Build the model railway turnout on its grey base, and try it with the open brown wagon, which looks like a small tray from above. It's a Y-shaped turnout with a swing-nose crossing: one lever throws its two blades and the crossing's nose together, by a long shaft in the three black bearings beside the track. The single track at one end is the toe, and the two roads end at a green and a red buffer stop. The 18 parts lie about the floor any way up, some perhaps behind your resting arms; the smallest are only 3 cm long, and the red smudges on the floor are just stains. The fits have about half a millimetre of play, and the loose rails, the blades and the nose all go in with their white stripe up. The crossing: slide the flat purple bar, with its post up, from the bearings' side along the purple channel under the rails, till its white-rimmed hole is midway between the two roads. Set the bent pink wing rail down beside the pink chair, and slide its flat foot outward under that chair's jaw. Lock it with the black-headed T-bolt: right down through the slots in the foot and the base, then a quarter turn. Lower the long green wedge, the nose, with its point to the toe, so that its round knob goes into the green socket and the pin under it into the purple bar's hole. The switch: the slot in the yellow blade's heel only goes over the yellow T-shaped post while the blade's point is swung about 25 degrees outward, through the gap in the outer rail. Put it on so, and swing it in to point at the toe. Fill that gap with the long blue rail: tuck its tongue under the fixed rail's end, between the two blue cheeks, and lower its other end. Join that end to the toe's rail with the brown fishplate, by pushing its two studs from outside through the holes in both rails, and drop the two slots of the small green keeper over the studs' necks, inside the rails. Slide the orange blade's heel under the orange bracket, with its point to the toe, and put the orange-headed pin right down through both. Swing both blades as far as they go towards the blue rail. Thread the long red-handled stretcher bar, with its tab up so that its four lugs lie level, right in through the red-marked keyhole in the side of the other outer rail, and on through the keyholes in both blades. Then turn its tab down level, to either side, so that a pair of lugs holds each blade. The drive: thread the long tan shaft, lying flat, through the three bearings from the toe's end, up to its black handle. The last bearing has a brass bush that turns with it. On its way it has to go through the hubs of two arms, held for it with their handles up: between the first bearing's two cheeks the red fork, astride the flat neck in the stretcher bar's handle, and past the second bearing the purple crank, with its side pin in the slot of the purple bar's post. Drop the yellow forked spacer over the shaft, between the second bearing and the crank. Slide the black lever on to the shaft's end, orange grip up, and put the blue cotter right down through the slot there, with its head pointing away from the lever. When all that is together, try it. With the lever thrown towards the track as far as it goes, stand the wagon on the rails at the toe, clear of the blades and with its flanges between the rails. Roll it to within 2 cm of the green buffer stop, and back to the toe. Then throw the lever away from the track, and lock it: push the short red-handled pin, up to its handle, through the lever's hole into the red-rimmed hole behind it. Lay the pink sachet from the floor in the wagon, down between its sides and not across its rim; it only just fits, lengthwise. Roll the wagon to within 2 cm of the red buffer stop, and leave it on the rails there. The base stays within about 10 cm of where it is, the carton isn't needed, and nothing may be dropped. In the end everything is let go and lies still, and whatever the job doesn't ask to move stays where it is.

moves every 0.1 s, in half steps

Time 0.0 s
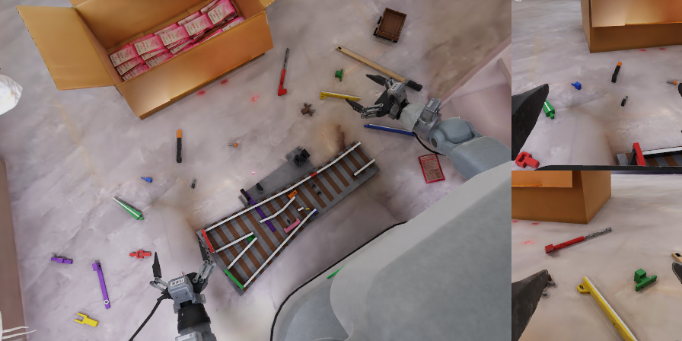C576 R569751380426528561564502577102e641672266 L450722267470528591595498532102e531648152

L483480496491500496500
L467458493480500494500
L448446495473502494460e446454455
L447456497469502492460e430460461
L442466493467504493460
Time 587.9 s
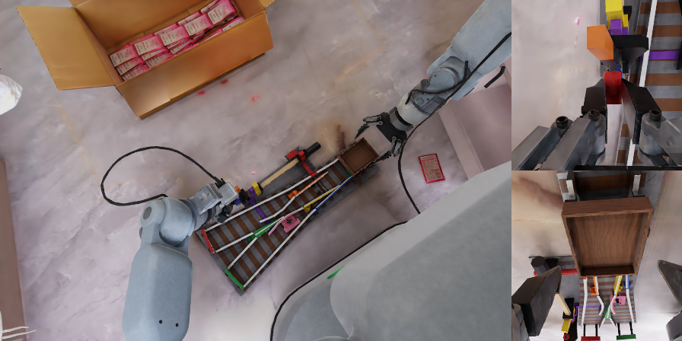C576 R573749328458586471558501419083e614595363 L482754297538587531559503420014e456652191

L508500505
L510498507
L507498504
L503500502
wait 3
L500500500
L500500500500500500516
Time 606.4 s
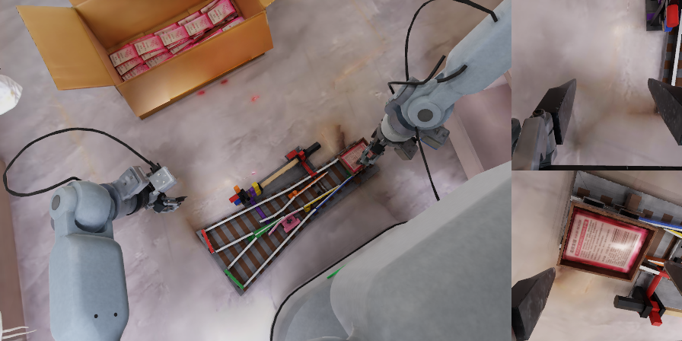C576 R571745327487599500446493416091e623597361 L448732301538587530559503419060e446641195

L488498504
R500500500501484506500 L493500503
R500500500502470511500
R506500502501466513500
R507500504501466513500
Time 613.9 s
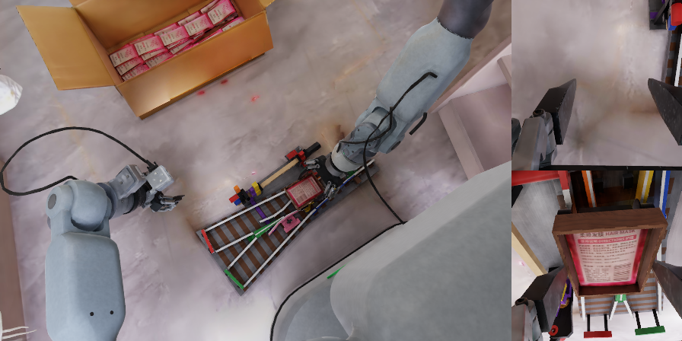C576 R531756301456586474551500414072e588613360 L447732301538587531559503420060e445640196

R448502473501514498490
R461502479501510498490
R463502480500506500490
R450502475500506500490
R460502481
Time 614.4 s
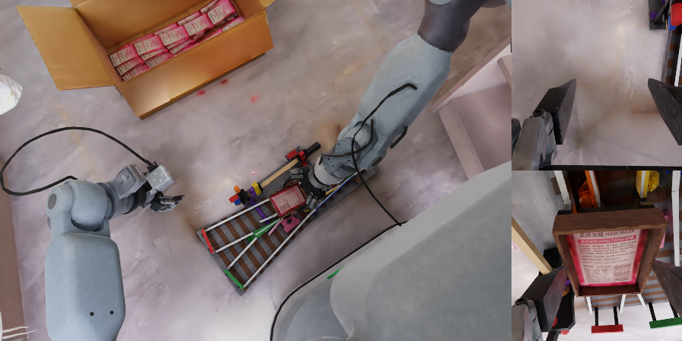C576 R519756295455586478545500410072e583618357 L447732301538587531559503420060e445640196

R460502481e492524490
R447502475e489530488
R457502482
R457502482
R447502475
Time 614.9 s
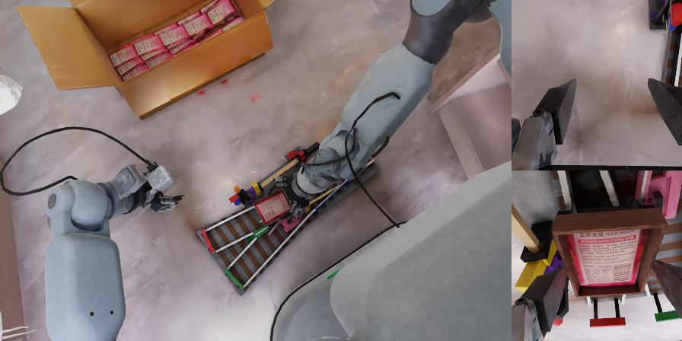C576 R508756289455587478544500410072e579623354 L447732301538587531559503420060e445640196

R459502483e494528487
R459502483e502532487
R446502477
R459502483
R459502483
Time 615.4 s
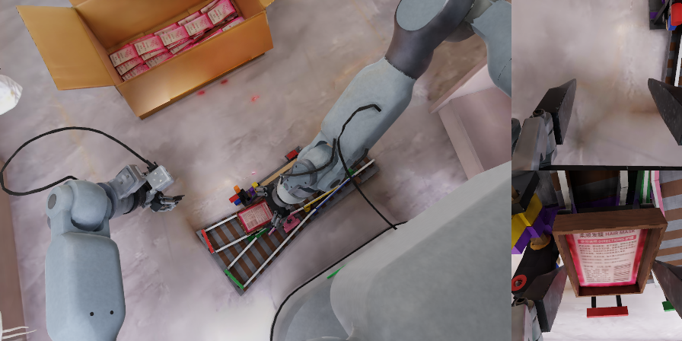C576 R497756284455586478544500410072e574629350 L447732301538587531559503420060e445640196

R446502477e489538476
R459502483e505540482
R462502485
R460502484
R457500482e491530477
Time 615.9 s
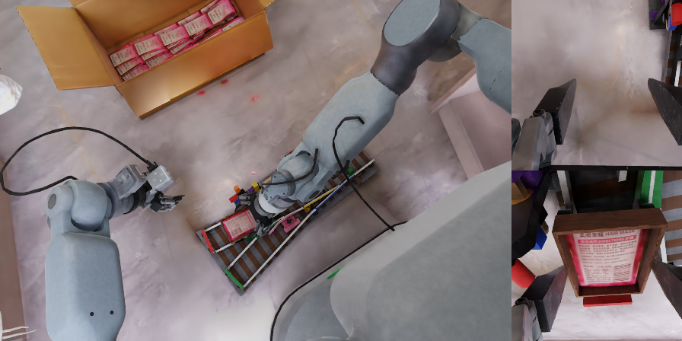C576 R486756278455587478545500411072e571635345 L447732301538587531559503420060e445640196

R477500492e510530485
R481502492
R481500492
R479500491
R483500494e507524485
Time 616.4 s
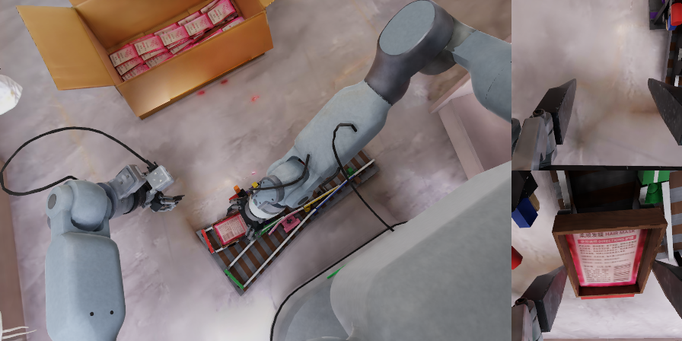C576 R481756276455587478545500411072e570639342 L447732301538587531559503420060e445640196

R484500495e513528487
R487500494
R489500495
R487500494
R489500495
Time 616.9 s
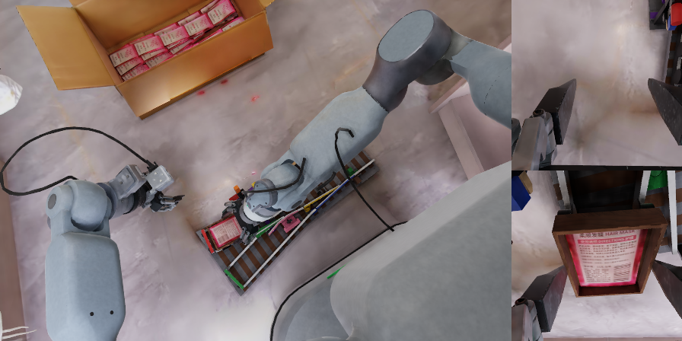C576 R478756274455587478544500410072e570643340 L447732301538587531559503420060e445640196

R494500498e507512493
Re509512497
hold
hold
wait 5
R500500500
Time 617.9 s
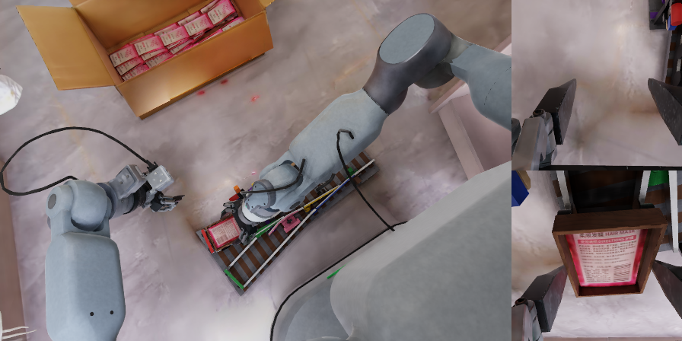C576 R477756274455587478544500410072e571644339 L447732301538587531559503420060e445640196

R500500500500500500519
R500500500500500500519
R500500500500500500516
R498500499500500500505
R499500497
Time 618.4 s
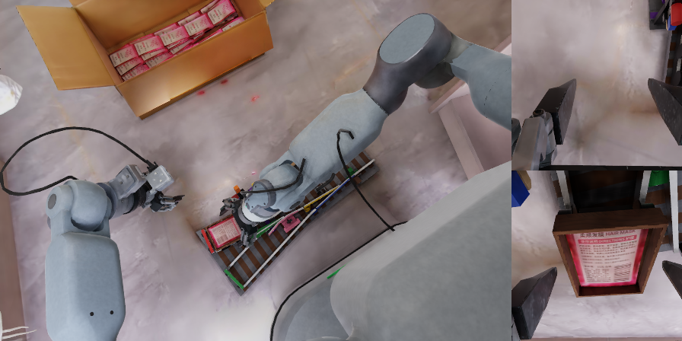C576 R477756274455587478544500410089e571644340 L447732301538587531559503420060e445640196

R501500498
R498498499
R503480499
R504460501
R505444496
R505440492
R508438488
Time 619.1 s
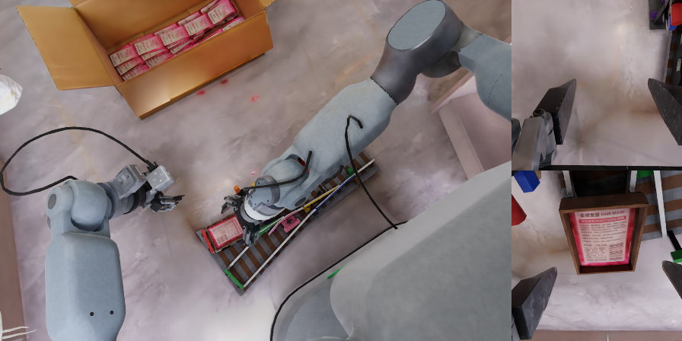C576 R479747274456587479544500410089e574640343 L447732301538587531559503420060e445640196

R508438488
R508438488
R509438489
R504462493e492470516
R499484494e487476508
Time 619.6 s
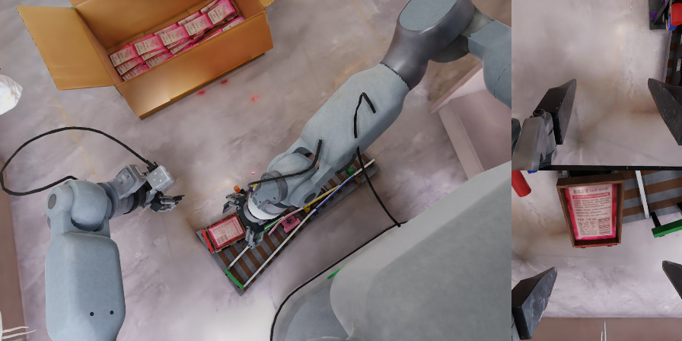C576 R481735273455587478544500410089e576635347 L447732301538587531559503420060e445640196

hold
R501500496
R499498494
R499498494
R499498494
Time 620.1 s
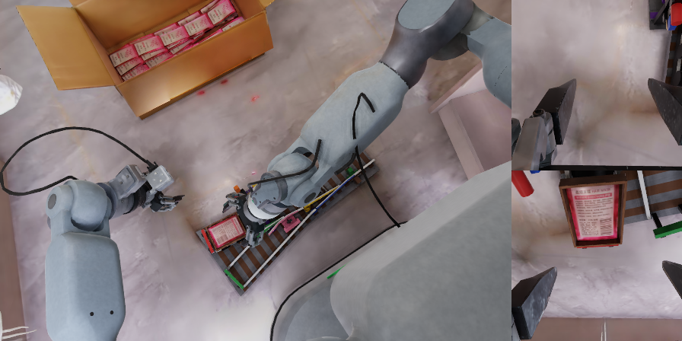C576 R481735273455587478544500410089e575634348 L447732301538587531559503420060e445640196

R501498496
R501498496
R501500496
hold
hold
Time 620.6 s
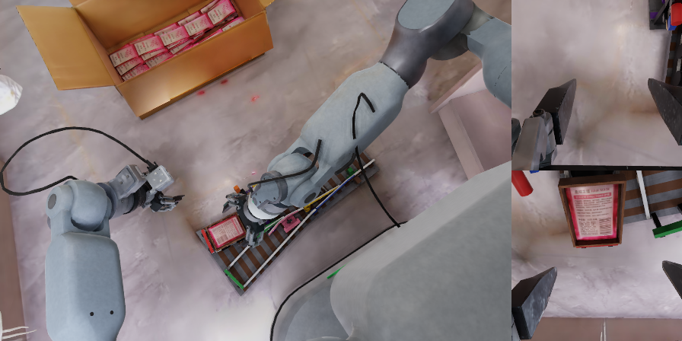C576 R481735273455587478544500410089e575634348 L447732301538587531559503420060e445640196

hold
hold
hold
hold
hold
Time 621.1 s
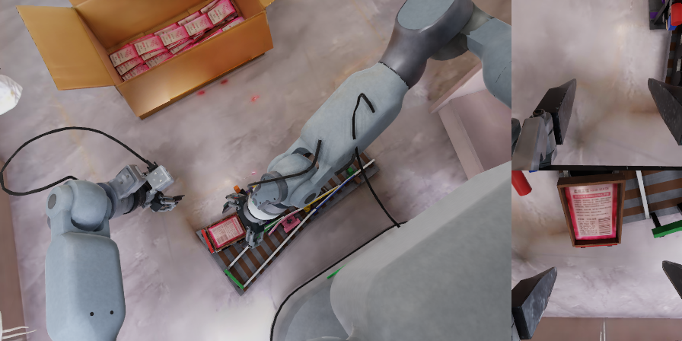C576 R481735273455587478544500410089e575634348 L447732301538587531559503420060e445640196

done
